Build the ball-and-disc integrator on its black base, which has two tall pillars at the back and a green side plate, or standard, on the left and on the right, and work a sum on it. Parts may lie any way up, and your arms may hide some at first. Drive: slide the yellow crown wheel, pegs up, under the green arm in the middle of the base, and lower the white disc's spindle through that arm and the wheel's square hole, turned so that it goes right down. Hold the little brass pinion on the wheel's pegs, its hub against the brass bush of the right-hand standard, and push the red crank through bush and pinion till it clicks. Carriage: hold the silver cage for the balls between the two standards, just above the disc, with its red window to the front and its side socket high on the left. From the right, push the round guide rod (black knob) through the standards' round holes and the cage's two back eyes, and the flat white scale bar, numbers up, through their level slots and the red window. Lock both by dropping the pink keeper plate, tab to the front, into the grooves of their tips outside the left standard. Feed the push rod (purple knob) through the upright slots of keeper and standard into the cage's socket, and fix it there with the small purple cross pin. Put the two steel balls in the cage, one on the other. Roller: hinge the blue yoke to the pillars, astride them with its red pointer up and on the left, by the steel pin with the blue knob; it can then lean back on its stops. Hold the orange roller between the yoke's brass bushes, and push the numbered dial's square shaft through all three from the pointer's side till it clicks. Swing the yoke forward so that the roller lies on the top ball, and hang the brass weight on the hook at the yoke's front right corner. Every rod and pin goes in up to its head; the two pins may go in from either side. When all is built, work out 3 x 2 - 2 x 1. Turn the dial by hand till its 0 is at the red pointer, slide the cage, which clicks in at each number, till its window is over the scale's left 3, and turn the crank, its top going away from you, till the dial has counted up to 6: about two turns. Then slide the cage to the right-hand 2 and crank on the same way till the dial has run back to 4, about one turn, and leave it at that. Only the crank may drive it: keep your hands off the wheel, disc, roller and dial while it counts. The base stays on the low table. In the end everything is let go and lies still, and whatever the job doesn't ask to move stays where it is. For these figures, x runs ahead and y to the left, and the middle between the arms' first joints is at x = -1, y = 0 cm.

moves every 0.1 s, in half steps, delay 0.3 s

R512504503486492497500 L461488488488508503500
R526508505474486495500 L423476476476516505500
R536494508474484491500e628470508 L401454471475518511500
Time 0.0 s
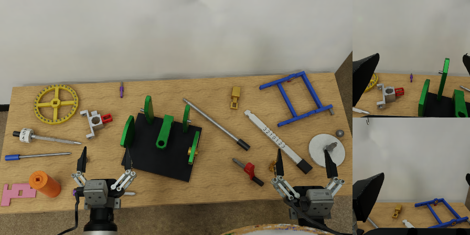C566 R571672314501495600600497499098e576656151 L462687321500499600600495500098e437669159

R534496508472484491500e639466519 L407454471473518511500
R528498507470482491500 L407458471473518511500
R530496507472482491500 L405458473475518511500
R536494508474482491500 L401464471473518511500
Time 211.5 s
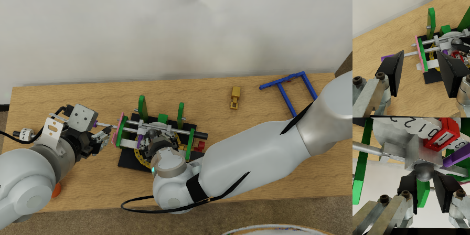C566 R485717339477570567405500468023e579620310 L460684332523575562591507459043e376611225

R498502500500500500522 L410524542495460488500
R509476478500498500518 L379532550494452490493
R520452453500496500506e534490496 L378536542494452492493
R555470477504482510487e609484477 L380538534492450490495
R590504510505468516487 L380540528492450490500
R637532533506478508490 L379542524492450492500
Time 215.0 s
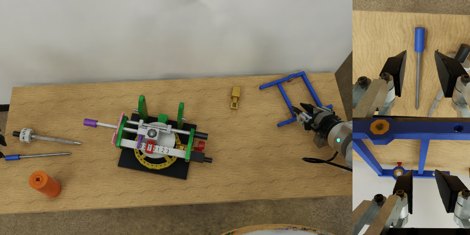C566 R593735368475564573406503466030e644616266 L379732331499600501491499600037e385637244

R501518522 L498528498e514542493
R497514516 L504524500502500498500
R500508510 L500514498
R500506508 L498510498
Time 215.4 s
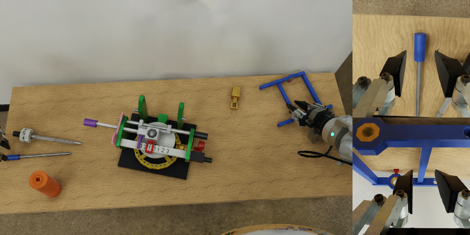C566 R592741373474564572406501465030e640620271 L379740331498600501492499600037e387642244

R500508510 L498512500e510524496
R495510512 L498514500e514530499
R497510512 L504516500
R498508510 L500514500
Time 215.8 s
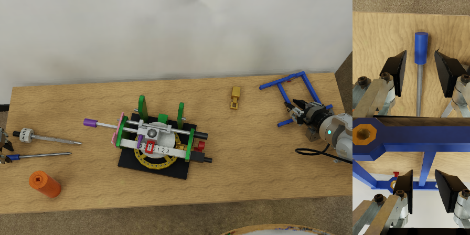C566 R592743375474564572406501465030e638621274 L379743331498600501492499600037e388645244

R500504506500500500470 L498508500500498500463
R500500502500500500470 L500504500500500500463
R502500502500500500481 L500500500500500500476
R502500502500500500491 L500500500500500500486
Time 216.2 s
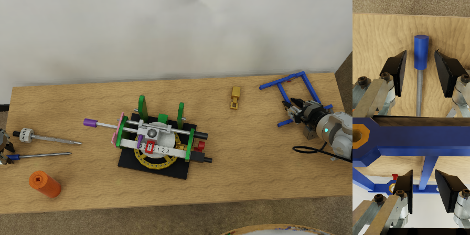C566 R591744377474564572406501465025e637623276 L379746331499600501492499600031e390649244

R502500502500500500491 L500500500500500502486
R500500500500500500491 L500500500500500502486
hold
hold
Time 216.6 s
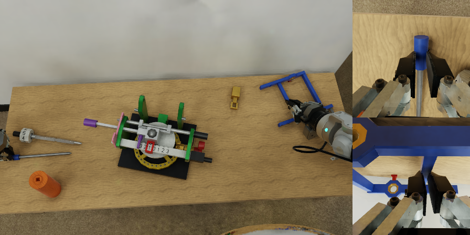C566 R591744377474564572406501465010e637623276 L379746331499600501491499600016e390649244

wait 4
R500472500 L500470500
R498444502 L500442502
R468426502510492492491 L511412521512504499490
R436426497519484485491 L524398535522508499490
R401436483523478479491 L546396546534512500490e479484447
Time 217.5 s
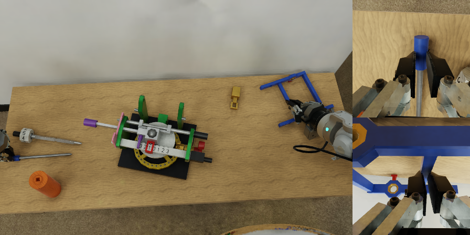C566 R591742376474565571406501465010e637621275 L380743330498600500492500600016e389648243

R391442483527476475491 L563400555542514498490e483492443
R379446478527472475491e487502517 L577408562546516496490
R381446478525472475491e485506519 L579412566548516496490
R385444482525474475491 L583428566550516496490
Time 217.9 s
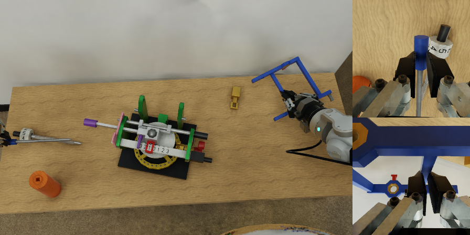C566 R579728376475557578412520457010e639616274 L386724338500598518497482598016e385643235

R381442482527474475491 L587440566552516497490e512542457
R385442482529474475491 L589462564550516494490e530574461
R389448481527472473491 L597476569553516491490
R389448483527472473491e464506534 L589502566550514492490
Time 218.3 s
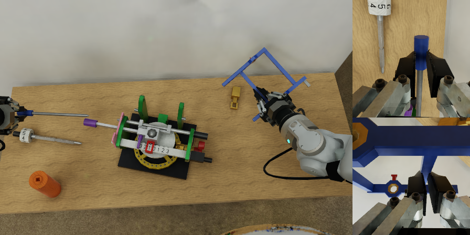C566 R556717373470547583428546448010e634616280 L402707353505585552506447585016e383642226

R389442485527474473491e462506534 L587522564548512492490
R389442483527476475491 L568540537528508493490e548572494
R385440482529474475491 L545546514512504495490e538554498
R389442485529472473491 L522522507506500496490
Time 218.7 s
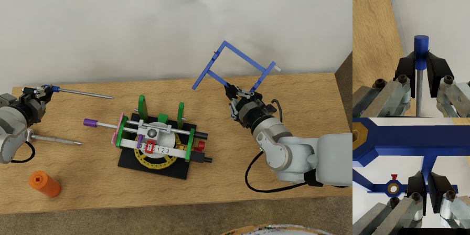C566 R534706370462537585451570448010e626616288 L420702368516558580511418557016e389656220

R393446485529474471491 L510514500
R399444487529476473491e442480535 L504506500
R399446485527474475491e440474533
R434478493517484485491
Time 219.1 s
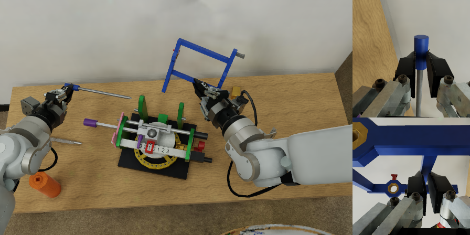C566 R509694367452527583479589459010e613613298 L429709371519549585510413548016e396665219

R466506498510492492491
R496522504504498494491
R500518500
R502506502
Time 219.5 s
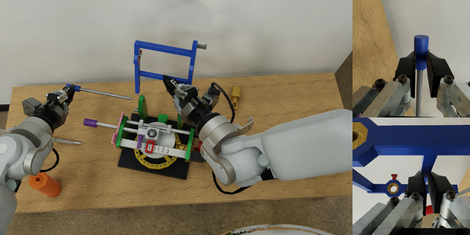C566 R494688365444522580494595469010e604611303 L430710371520549585510413548016e396666220

Re492494504
Re492492504
R500496502
R500496502
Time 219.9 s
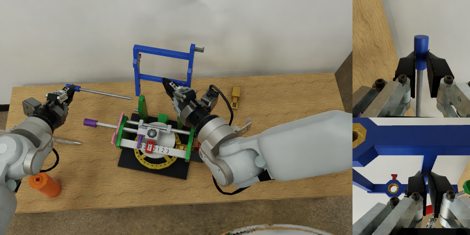C566 R494691365444523580496595470010e602612304 L430710371520549585510413548016e396666220

R500496502
hold
hold
hold
hold
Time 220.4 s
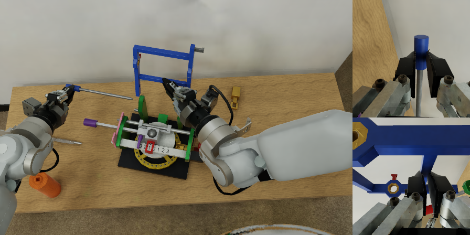C566 R494691365444522580496595470010e601611305 L430710371520549585510413548016e396666219

R496502502500498496491 L502498500506500500490
R490504504498496492491 L504498500510498498490
R490504504498496492491 L506506496508498498490
R496506502 L502502498
R500514498
R500514496e484494505
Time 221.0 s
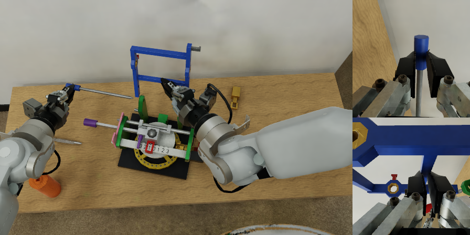C566 R492691365443525578500595470010e600610305 L430710371519545587510411544016e397667218

R502512494e486492505
R506510494
R506508498
R502510496
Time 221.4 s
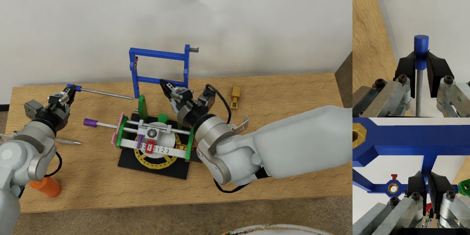C566 R492694365443525578501595470010e598609306 L430710371519544588510410543016e397667218

R502516496
R502516494
R504516494500502502491e490506504
R504518494500502506491e490516504
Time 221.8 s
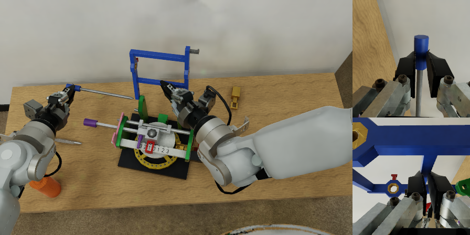C566 R493694364443525578500595470010e597609306 L430710371519544588509410543016e397667218

R504518494
R504516496500502504491
R504516496502502506491
R502516494
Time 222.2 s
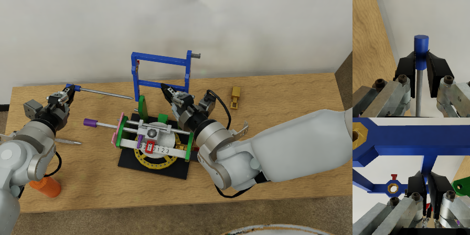C566 R493697363443523579498595470010e596611307 L430710371519544588509410543016e397667218

R502516496
R500516496
R500514496
R500514494
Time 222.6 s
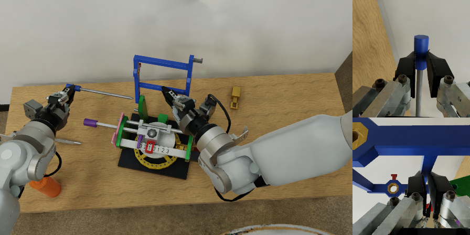C566 R493699363443521580495596471010e596615307 L430710371519544588509410543016e397667218

R500516494
R500516494
R500516494
R500516494
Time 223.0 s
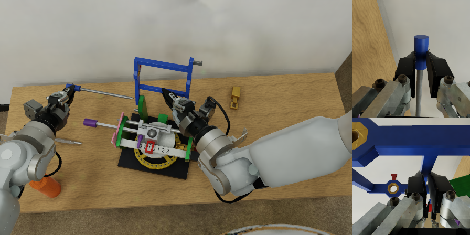C566 R493701362443521580495596471010e595617307 L430710371519544588509410543016e397667218

R500516494
R500510496
R500506498
R500504498
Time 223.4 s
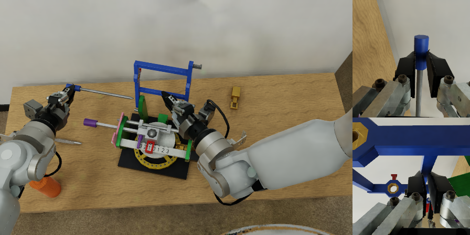C566 R493704361443521580495596471010e594619307 L430710371519544588509410543016e397667218

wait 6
R500502500498502502491 L504500500
R500502498 L508498500500502498490
R500502500 L512498499
L512500497
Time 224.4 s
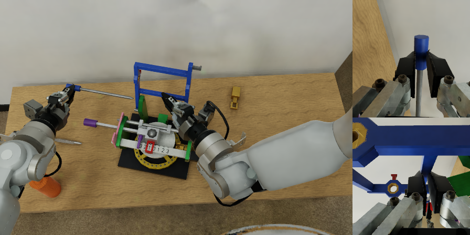C566 R493704361443521580494595471010e594619307 L430710371519544588509410543016e397667218

L516500497
L516504497
L518504495
L518502495
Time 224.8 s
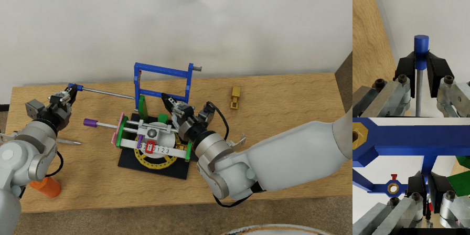C566 R493705361443521580494595470010e594620307 L432709371520544588509410543016e397667217

L520500497
L520500497
L518502497
L518500497
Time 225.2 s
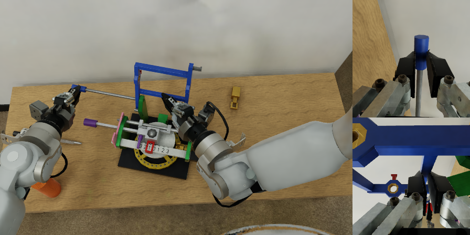C566 R493705361444521580494595470010e594620307 L435709370520544588509410543016e398668217

L518502497
L516502497
L516502497
L516502497
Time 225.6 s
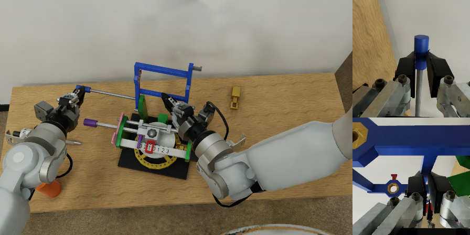C566 R493705361444521580494595470010e594620307 L438709370520544588509410543016e399669217

L518502495
L518502495
L518502495
L518502497
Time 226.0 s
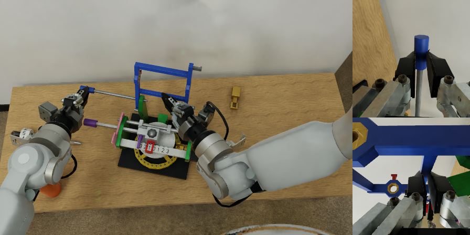C566 R493705361444521580494595470010e594620307 L440709369520544588509410543016e399670217

L518502497
L518502497
L518502495
L518502495
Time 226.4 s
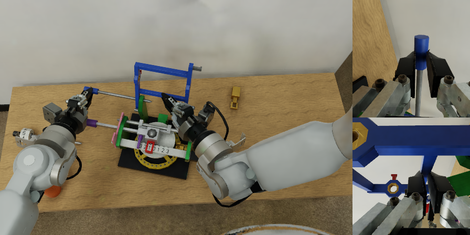C566 R493705361444521580494595470010e594620307 L443709369520544588509410543016e400670217

L518500497
L516502497
L516502497
L516502497
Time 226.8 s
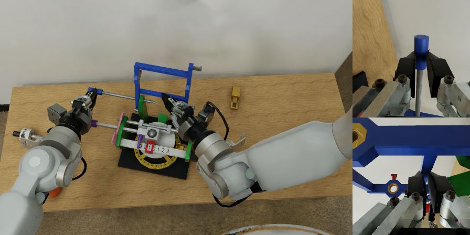C566 R493705361444521580494595470010e594620307 L447709368520544588509410543016e401671217

L516502497
L516502497e512512499
L518502497e514512499
L518500495
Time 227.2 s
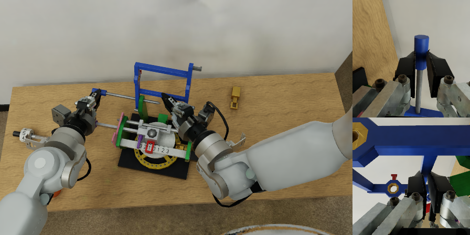C566 R493705361444521580494595470010e594620307 L449709367520544588509410543016e402672217

L516500497
L518500497
L520502495
L518500497
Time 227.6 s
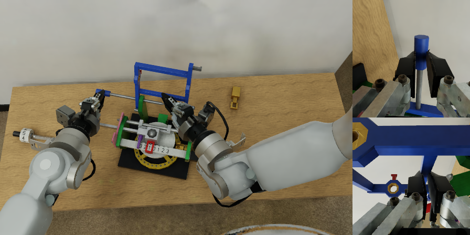C566 R493705361444521580494595470010e594620307 L452709367520544588509410543016e404674217

L518500497
Re494492504 L514500497
Re494492504 L516500497
L518500497
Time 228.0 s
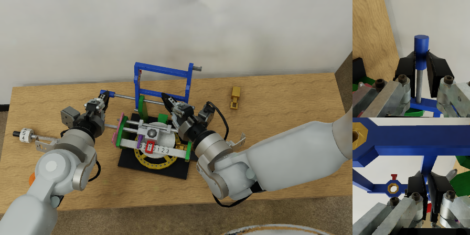C566 R493705361444521580494595470010e594620307 L455709366520544588509410543016e405675217

L520502497
L518500497
L518500497
L520500497
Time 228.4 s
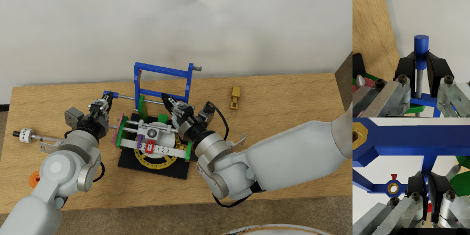C566 R493705361444521580494595470010e594619307 L457709366520544588509410543016e405675218

L520500497
L520500497
L520500497
L520500497
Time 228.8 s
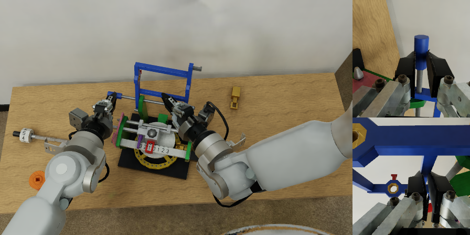C566 R493705361444521580494595470010e593619307 L460709365520544588509410543016e407676218

L514500497
L514500497
L516500497
L522500495
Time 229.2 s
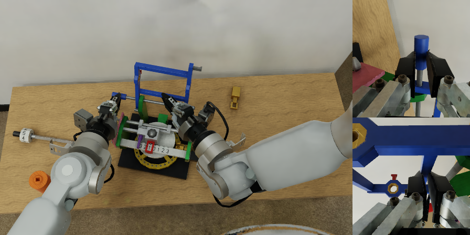C566 R493705361444521580494595470010e593619307 L463710364520544588509410543016e408677218

L526500495
L528500493
L530500493
L520500495e512510501
